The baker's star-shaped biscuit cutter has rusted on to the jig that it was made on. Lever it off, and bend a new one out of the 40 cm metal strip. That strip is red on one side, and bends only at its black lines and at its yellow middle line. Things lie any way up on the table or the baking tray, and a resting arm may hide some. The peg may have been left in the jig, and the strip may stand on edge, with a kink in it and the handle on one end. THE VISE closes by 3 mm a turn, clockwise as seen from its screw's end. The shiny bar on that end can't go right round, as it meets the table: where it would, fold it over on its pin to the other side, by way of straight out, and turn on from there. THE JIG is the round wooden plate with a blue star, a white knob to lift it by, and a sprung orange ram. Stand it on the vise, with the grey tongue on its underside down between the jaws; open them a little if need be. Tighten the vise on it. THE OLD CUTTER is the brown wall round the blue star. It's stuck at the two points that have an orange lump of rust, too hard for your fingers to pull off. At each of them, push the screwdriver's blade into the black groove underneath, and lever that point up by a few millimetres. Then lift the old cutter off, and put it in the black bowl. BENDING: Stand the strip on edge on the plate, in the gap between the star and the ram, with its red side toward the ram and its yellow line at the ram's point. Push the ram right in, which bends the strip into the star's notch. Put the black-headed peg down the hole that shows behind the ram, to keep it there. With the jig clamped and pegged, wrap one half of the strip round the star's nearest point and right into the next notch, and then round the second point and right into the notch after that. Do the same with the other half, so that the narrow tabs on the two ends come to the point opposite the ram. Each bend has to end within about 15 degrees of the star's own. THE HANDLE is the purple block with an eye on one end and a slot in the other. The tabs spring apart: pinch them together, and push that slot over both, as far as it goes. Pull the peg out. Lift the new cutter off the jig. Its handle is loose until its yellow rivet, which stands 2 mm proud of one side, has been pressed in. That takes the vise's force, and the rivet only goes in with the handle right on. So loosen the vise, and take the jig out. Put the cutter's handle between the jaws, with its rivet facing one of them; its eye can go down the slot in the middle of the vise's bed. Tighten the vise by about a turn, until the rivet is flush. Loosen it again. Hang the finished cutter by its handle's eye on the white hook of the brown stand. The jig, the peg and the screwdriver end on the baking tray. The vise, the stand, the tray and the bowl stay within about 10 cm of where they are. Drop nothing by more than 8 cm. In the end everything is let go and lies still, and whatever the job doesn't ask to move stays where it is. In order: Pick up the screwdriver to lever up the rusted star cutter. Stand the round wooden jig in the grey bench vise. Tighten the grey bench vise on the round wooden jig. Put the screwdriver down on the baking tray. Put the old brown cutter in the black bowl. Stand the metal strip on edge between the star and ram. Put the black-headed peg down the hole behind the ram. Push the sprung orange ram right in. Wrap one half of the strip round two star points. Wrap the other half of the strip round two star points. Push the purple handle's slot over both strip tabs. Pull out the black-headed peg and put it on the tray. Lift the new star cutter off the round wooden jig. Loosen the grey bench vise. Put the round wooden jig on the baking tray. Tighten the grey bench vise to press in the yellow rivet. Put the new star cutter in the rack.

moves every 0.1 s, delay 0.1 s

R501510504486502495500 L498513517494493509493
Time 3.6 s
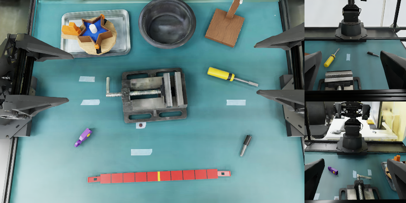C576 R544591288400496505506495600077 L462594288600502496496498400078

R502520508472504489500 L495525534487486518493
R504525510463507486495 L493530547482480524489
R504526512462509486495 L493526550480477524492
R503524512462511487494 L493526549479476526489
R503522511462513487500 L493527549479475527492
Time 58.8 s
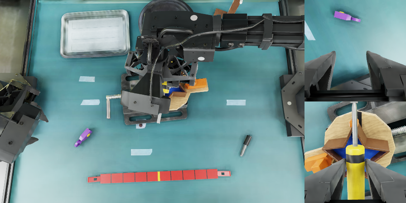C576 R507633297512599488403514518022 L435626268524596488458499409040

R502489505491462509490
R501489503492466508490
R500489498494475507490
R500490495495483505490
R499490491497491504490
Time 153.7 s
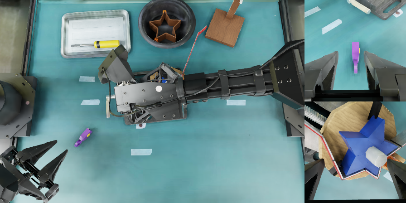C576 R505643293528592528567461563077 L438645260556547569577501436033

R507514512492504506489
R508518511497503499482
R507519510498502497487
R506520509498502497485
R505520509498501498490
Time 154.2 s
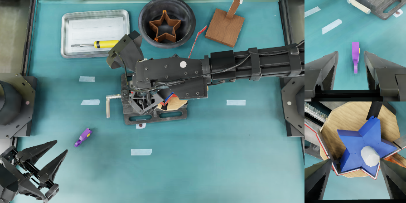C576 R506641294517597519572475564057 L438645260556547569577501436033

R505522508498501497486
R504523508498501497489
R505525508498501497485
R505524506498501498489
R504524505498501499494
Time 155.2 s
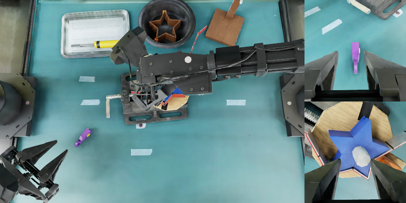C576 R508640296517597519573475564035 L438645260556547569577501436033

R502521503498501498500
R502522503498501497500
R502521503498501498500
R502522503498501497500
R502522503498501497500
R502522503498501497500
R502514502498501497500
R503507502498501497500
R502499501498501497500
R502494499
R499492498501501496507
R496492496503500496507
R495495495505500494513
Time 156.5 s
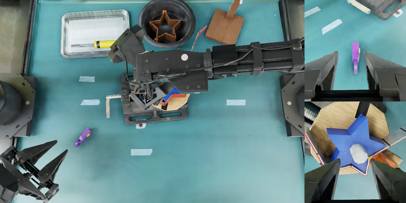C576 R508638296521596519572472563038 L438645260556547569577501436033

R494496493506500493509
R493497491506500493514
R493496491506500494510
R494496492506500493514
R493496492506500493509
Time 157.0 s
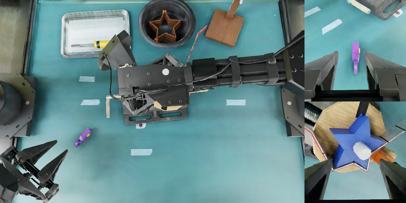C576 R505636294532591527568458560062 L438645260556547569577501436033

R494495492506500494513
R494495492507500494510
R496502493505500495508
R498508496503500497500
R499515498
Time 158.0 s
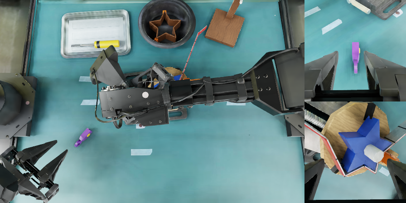C576 R503640293539585535564448556077 L438645260556547569577501436033

R509502508
R509496510
R509492512
R510492514
R510492514
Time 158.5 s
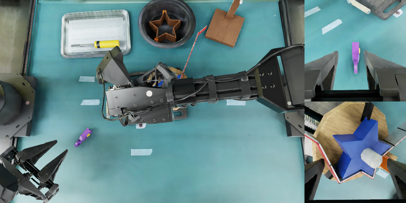C576 R506643295541584535562446557077 L438645260556547569577501436033

R510493514
R507493511
R505493509
R504493508
R504493508
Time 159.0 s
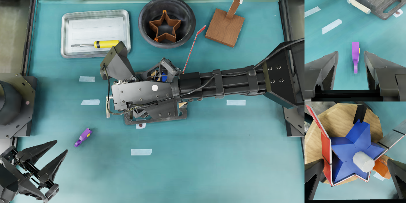C576 R507643296540585535563447557077 L438645260556547569577501436033

R504493508
R504493508
R504494507
R503494507
R503496507
R503496507
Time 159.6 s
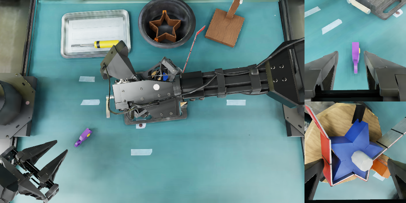C576 R508642297539585535563448558078 L438645260556547569577501436033

R502500504495501505500
R500505500489501512500
R499508497485501516500
R497510493484501517500
R497507492489500512500
R498503493494500506500
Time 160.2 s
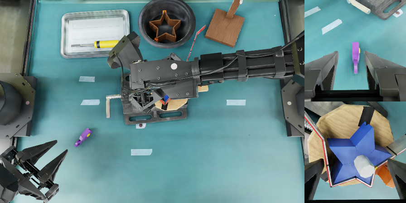C576 R508645297523595521571469563078 L438645260556547569577501436033

R499501494497500502489
R500502494498499501489
R500502496499499501482
R501502497499499501487
R502502499499500500485
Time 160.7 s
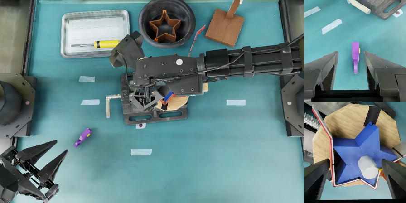C576 R507645296519597518573474564060 L438645260556547569577501436033

R504501500500500499490
R505501502500500499486
R506502502500500499487
R506503503500500498481
R506503502500501498483
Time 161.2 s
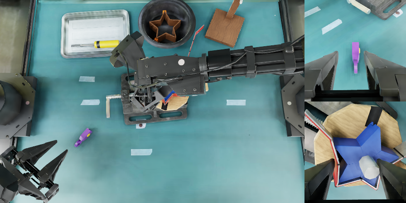C576 R507645296517597517573475564050 L438645260556547569577501436034

R506504502500500498484
R505503502500500498486
R505504501500500498487
R505504501500501498488
R505504500499500498489
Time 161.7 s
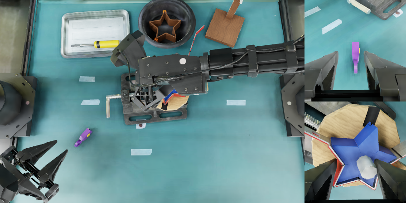C576 R507645296517597518573475564045 L438645260556547569577501436034

R504504501500500498489
R504503501
R504504500
R504504500
R504504501
R504504500
R504504500
R504502500500501498514
R503500500
R502498499499500498510
R499496496
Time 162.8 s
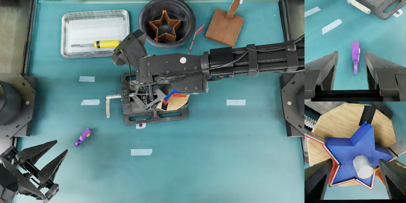C576 R509645297519597518573474564057 L438645260556547569577501436034

R495482493
R492469491
R501470501496492502488
R512477510493484505488
R528490527490476507472
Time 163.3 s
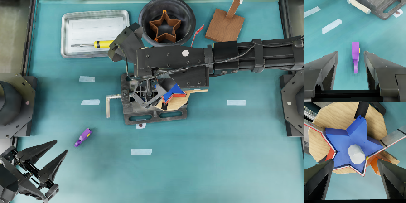C576 R509637297519597517568475569050 L438645260556547569577501436034

R539499540488470508478
R545505546487468508470
R546507545486468508481
R531519530489478506484
R516530515493489504494
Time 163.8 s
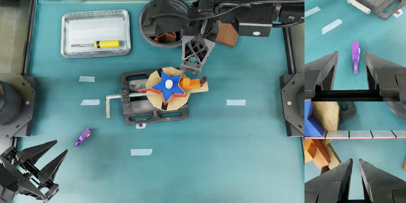C576 R528635317502600505529495595003 L438645260556547569577501436034

R495533503496494502500
R482530500497497501500
R469523500
R457514501
R452508492
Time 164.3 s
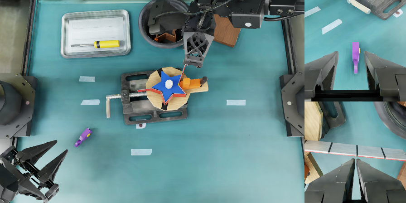C576 R524644323500600501522499597000 L438645260556547569577501436034

R452506482
R457506469
R463506463
R472506461
R480506462
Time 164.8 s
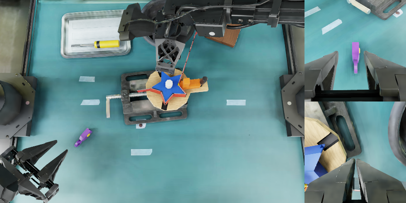C576 R510645317500600501523499597000 L438645260556547569577501436034

R487506473
R492506483
R495499497498500500514
R497492505498500500506
R499482504497500501512
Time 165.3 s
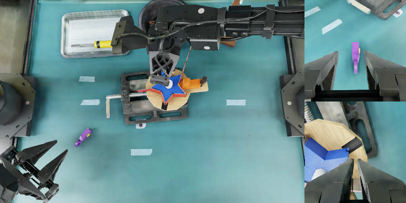C576 R507644311501600501522499598005 L438645260556547569577501436034

R500474501497500502508
R500476493495500503519
R498482488493499504513
R499490487492499504519
R499494487491500504514
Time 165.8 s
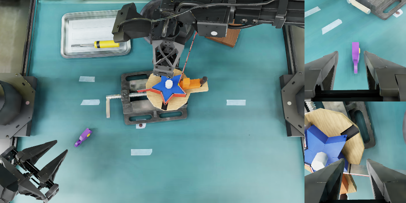C576 R509637312500600496522504597029 L438645260556547569577501436034

R501498487491500503520
R502500486490500502514
R502501487490500503520
R502501486490500503514
R501500486491500503520
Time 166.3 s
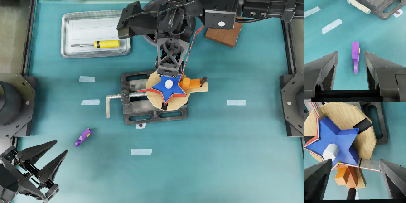C576 R511636308496598483522518596064 L438645260556547569577501436034

R501500486491500503513
R500501488493500502507
R498501492496500502500
R497501494497499501500
R497501494
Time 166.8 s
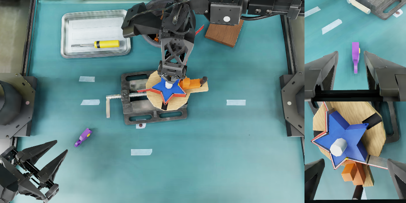C576 R512636306495597477522524595077 L438645260556547569577501436034

R496500495
R496501495
R497502496
R497501496
R498501497
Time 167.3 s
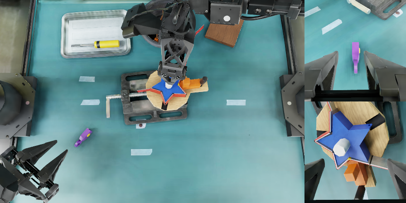C576 R512635305494597475522526594077 L438645260556547569577501436034

R499502498
R499502499
hold
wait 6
R517501513507500499465
R534501526514500498465
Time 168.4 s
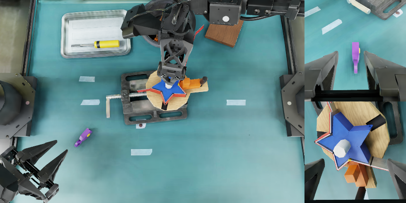C576 R512636305494597475522525594070 L438645260556547569577501436034

R546499536518501497460
R550498541519501497462
R538506533514502498466
R525513522509502499483
R514511510504502499500
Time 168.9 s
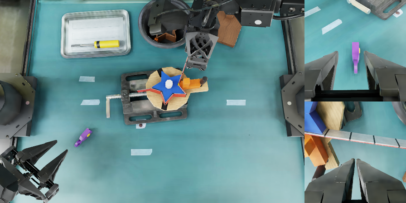C576 R528638317498600497521503598000 L438645260556547569577501436034

R508504506
R506500505
R505499504
R505499505
R506499505
R504499504
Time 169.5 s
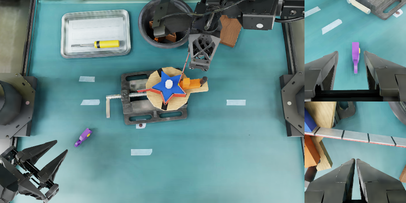C576 R530640318499600499521501598000 L438645260556547569577501436034

R503500502
hold
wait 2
R499509500
R498519501
R492521503
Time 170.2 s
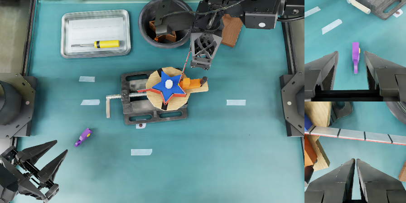C576 R530641319498600500522500597000 L438645260556547569577501436034

R487521506
R478514507
R468506508
R464502503
R463502497
